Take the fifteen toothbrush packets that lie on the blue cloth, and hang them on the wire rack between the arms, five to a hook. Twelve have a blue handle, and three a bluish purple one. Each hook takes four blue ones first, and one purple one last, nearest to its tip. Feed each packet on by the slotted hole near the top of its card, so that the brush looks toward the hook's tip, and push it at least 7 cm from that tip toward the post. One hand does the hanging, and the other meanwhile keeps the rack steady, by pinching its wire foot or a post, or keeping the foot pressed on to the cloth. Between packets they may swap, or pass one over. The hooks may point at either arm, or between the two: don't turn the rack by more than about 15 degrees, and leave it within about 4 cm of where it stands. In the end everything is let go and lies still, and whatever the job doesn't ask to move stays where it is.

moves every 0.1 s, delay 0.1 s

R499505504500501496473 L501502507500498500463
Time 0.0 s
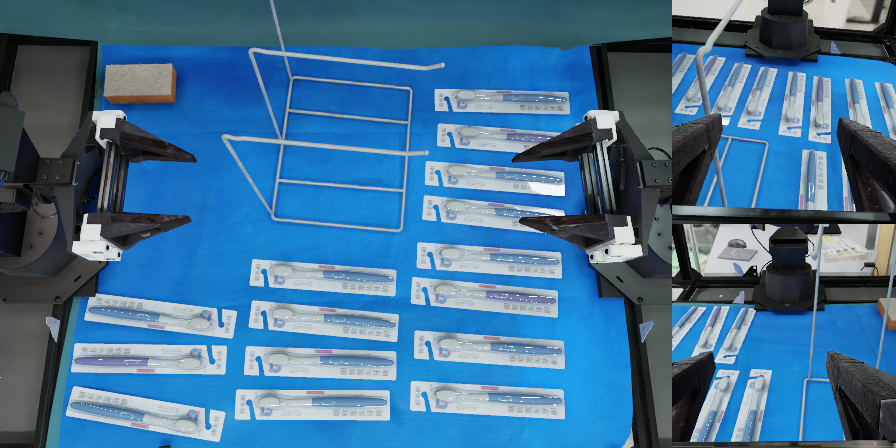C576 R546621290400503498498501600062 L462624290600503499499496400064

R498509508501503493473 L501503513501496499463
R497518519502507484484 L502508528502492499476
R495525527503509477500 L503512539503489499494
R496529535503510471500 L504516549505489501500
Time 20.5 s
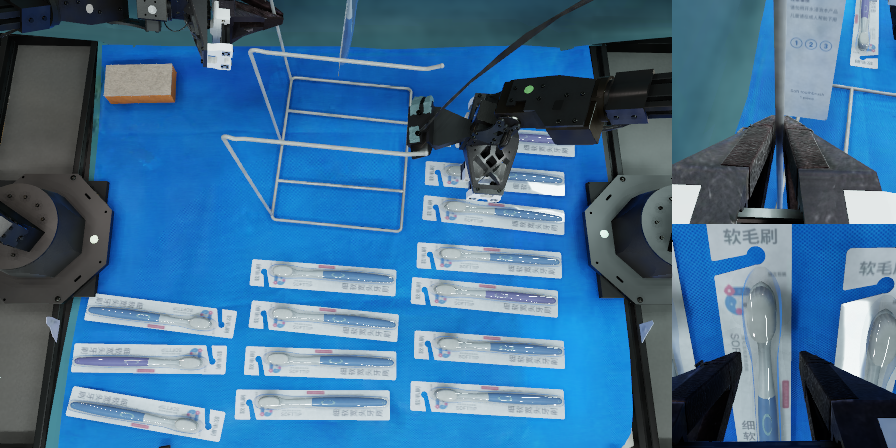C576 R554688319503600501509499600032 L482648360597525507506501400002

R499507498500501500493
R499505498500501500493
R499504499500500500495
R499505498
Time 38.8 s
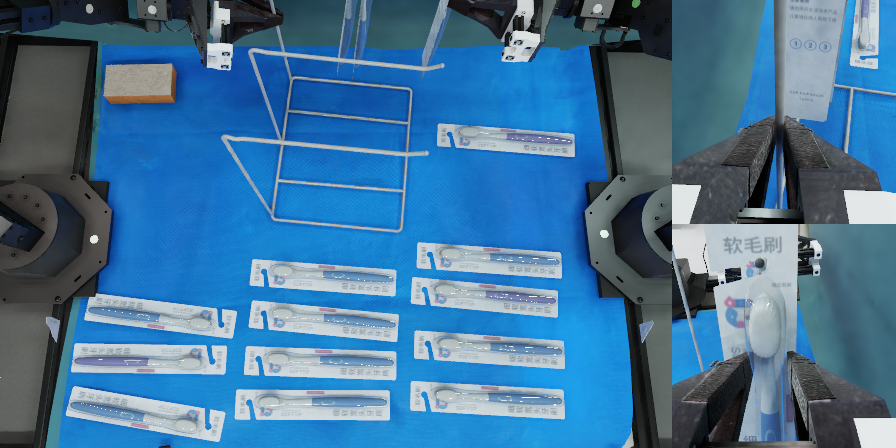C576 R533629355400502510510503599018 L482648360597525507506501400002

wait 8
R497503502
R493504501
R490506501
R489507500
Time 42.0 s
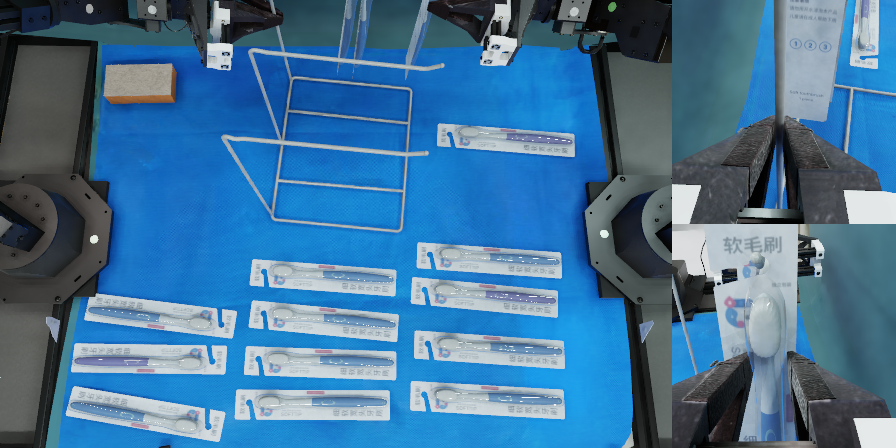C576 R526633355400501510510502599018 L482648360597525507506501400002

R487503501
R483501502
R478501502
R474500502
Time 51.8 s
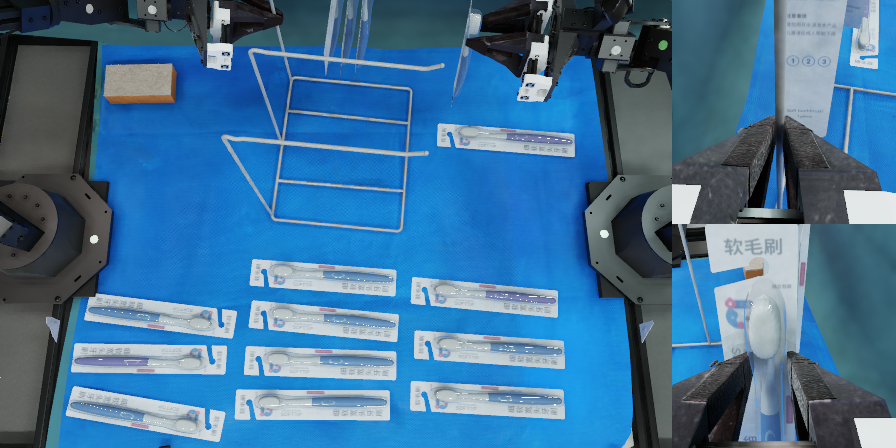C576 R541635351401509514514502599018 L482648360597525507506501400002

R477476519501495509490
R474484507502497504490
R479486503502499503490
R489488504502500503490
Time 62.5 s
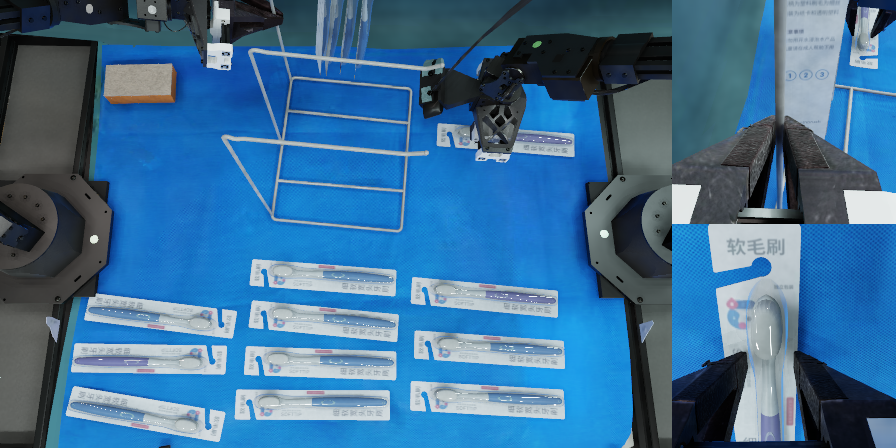C576 R560690335504600500509500600026 L482648360597525507506501400002

R501502499
R501502499500501500482
R501501499500501500482
R501501499500501500489
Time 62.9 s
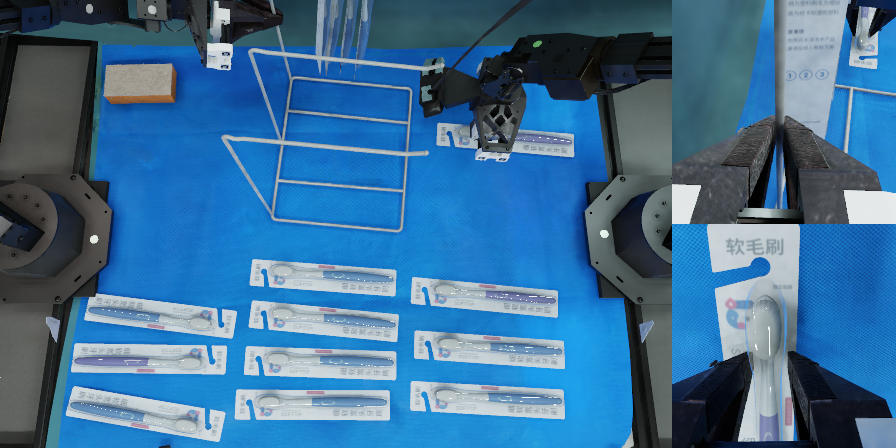C576 R560690336503600500509500600018 L482648360597525507506501400002

R501501498500501500490
R501501499500501499490
R501501498
hold
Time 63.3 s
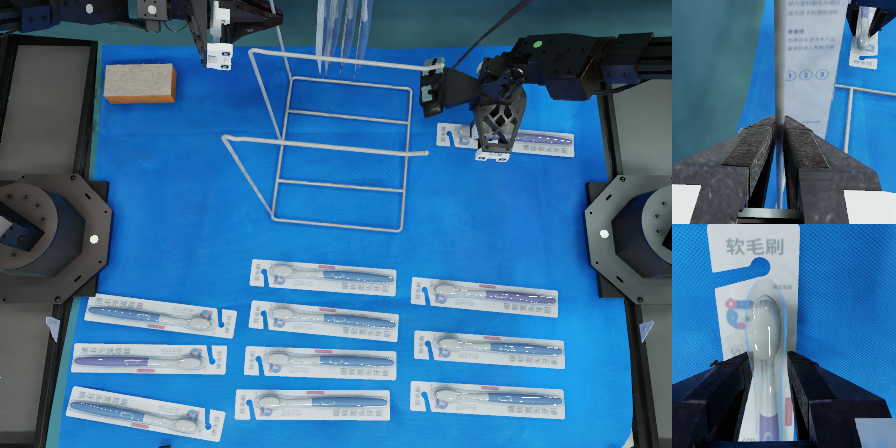C576 R559690336503600500509499600018 L482648360597525507506501400002

hold
hold
hold
hold
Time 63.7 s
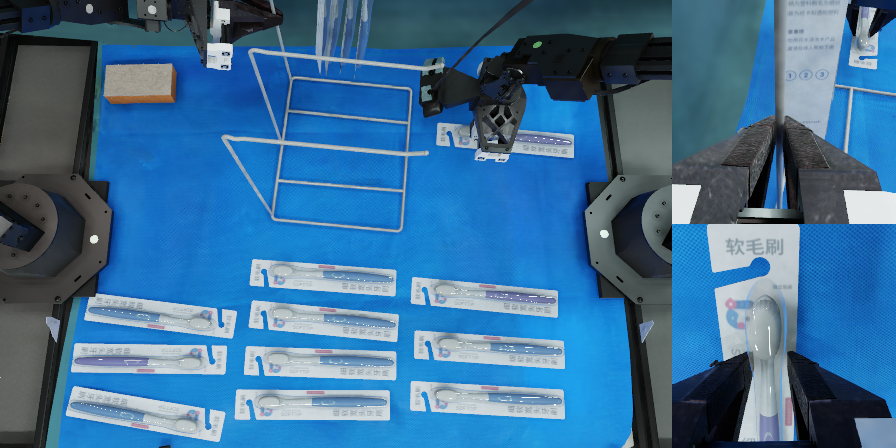C576 R559690336503600500510499600018 L482648360597525507506501400002

R500493500
R500485500
R494464504505500505490
R486445510512500512490
R477439515521500521490
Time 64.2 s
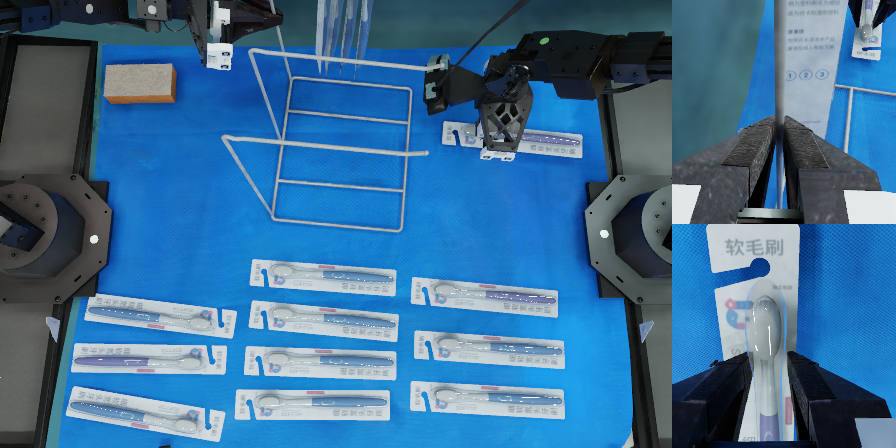C576 R560683336502600504512496599018 L482648360597525507506501400002

R473443517525500526490
R473449515526500529490
R474452514526500531490
R475453514524499533490
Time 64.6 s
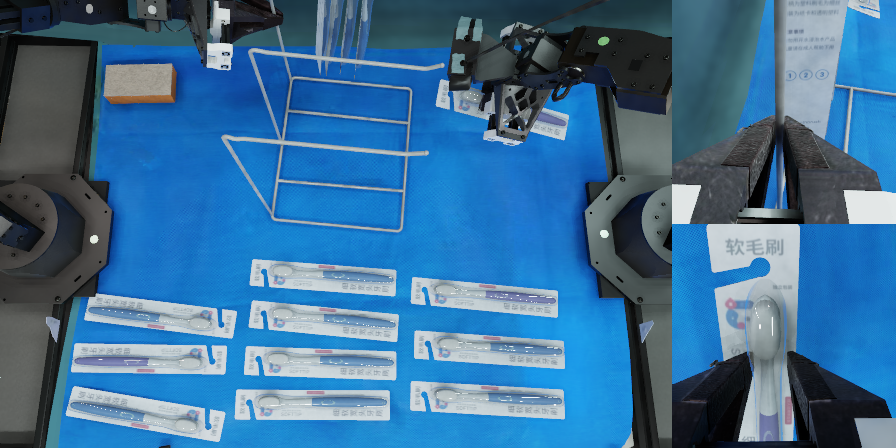C576 R553666342472590533521472594018 L482648360597525507506501400002

R476453514522498534490
R479455514519496536490
R481457514516494536490
R488464516512495531490
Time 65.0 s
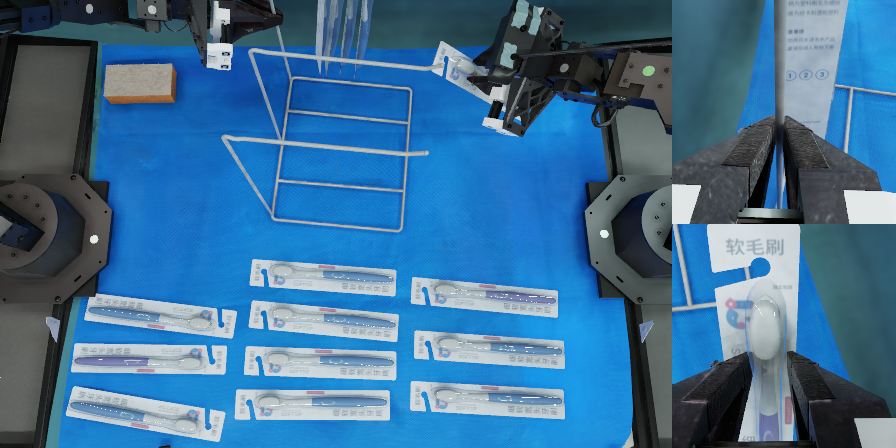C576 R545653346438562549532463587018 L482648360597525507506501400002

R492474510505495523490
R494477509502491523490
R494475508500486525490
R496474510498483527490
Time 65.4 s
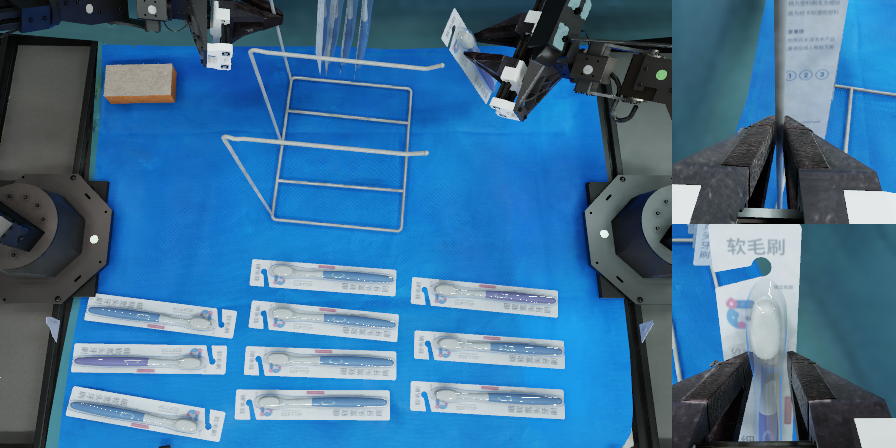C576 R543646350419538545537473589018 L482648360597525507506501400002

R498472509494481527490
R499468509492479527490
R496462510492479525490
R494459511491480523490
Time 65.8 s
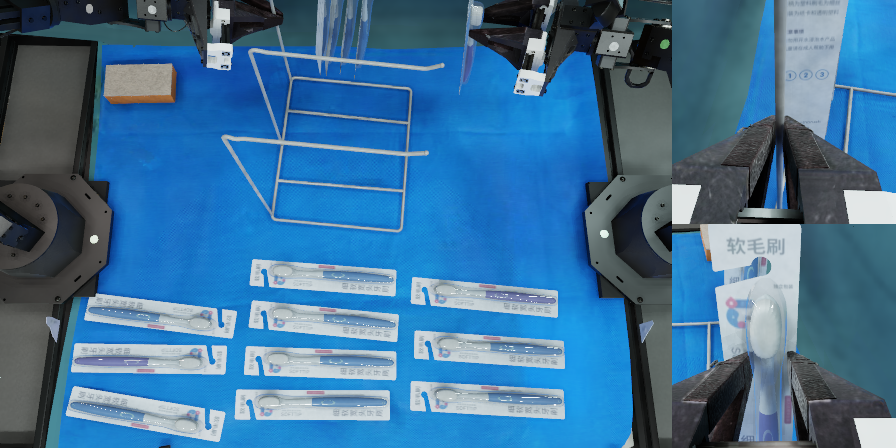C576 R543638353404514522522495597018 L482648360597525507506501400002

R482468508495486516490
R472476505500492509490
R472483502502496505490
R477485500502498503490
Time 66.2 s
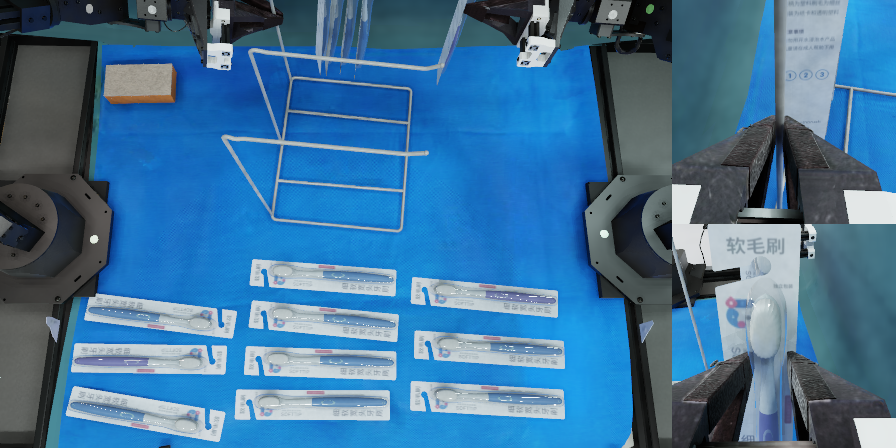C576 R536632355401503509510504599018 L482648360597525507506501400002

R488487503502500503490
R494488504503500503490
R496489503503500503490
R497489503503500502490
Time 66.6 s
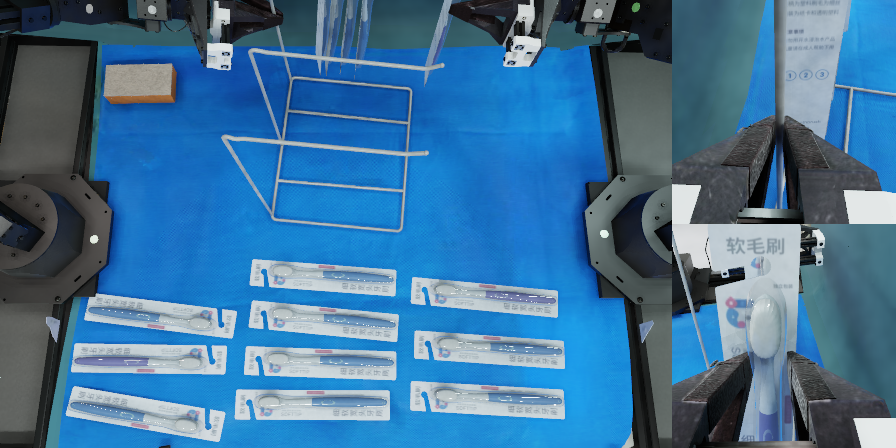C576 R534632355400503509510505599018 L482648360597525507506501400002

R497489503503500502490
R497488503503500502490
R497490502502500502490
R498493500
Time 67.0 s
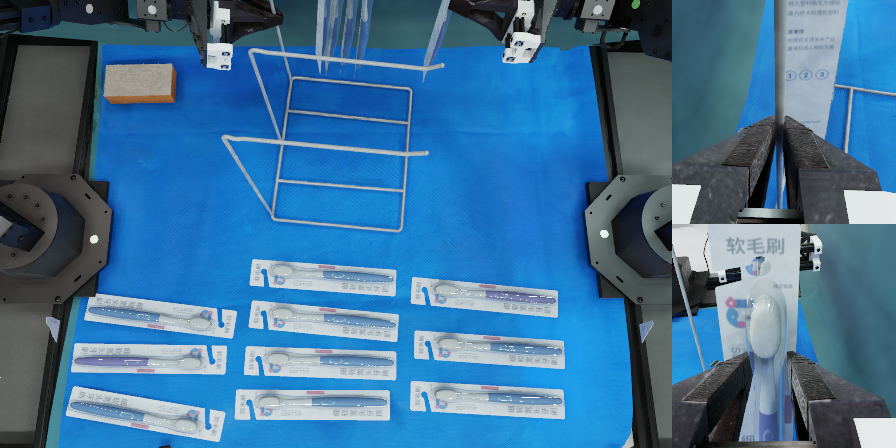C576 R533630355400502510510503599018 L482648360597525507506501400002

R499496499
R500497500
R500498500
hold
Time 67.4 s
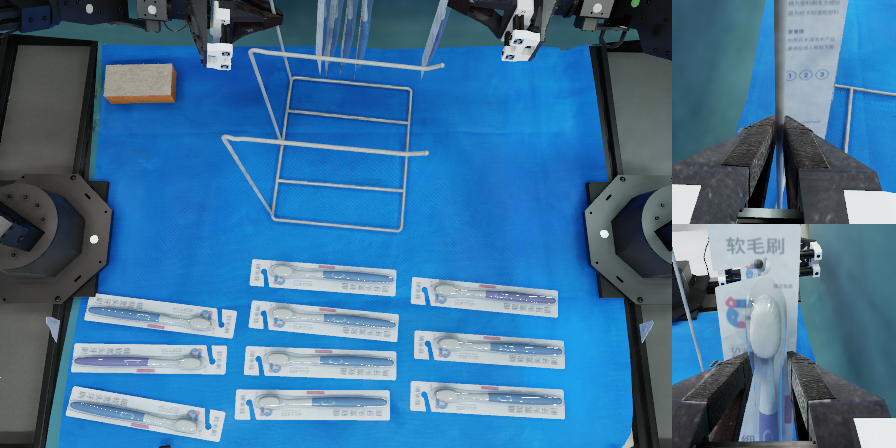C576 R533629355400501510510503599018 L482648360597525507506501400002

hold
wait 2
R497501499
R494503499
R491504499
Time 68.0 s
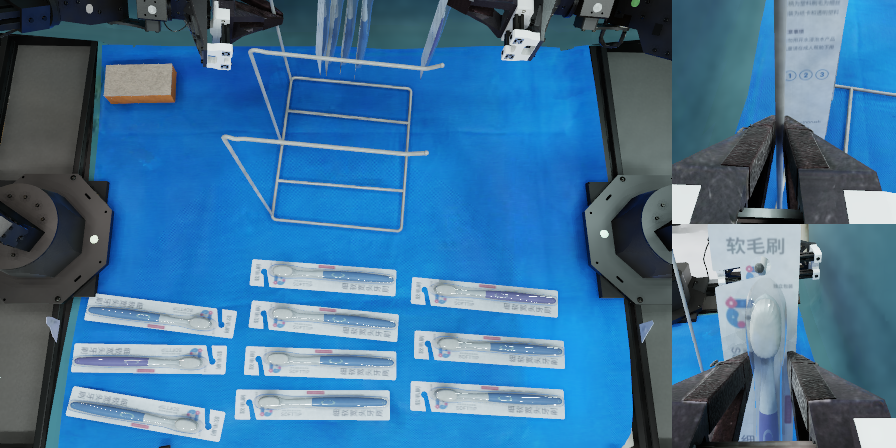C576 R532629355400501510510503600018 L482648360597525507506501400002

R491505500
R492507501
R493506502
R496505502
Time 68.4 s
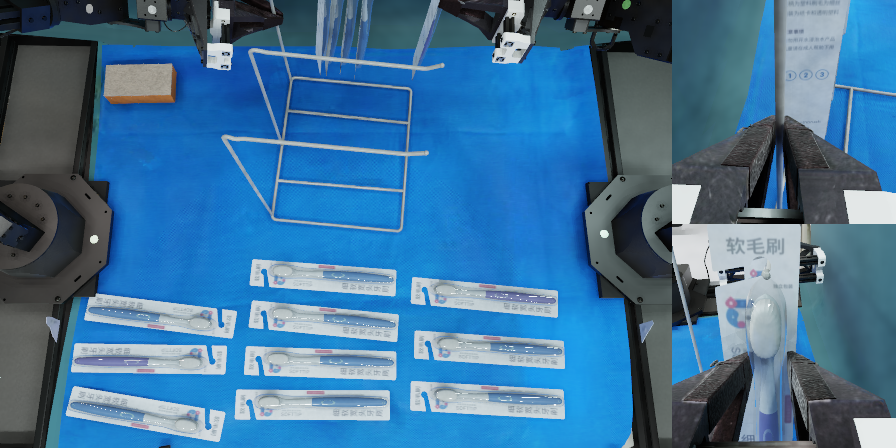C576 R530629355400500510510502599018 L482648360597525507506501400002

R497506501
R498505501
R498505500
R498505500
R498505500
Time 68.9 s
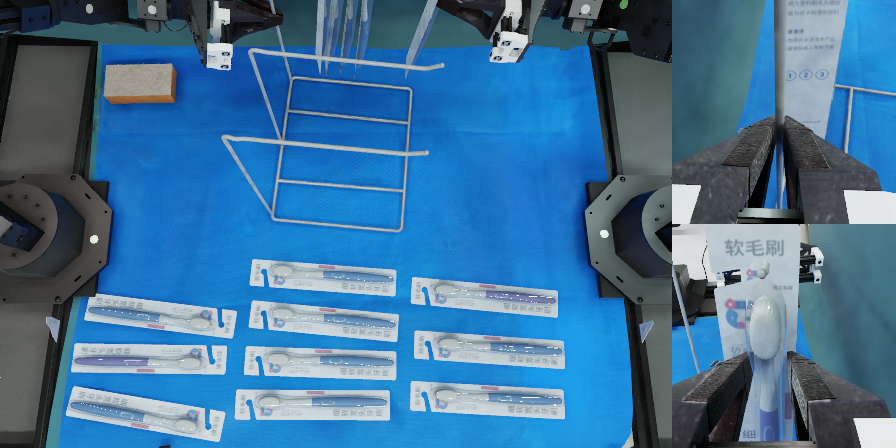C576 R529630355400500510510502599018 L482648360597525507506501400002

R499503500
R500502501
hold
hold
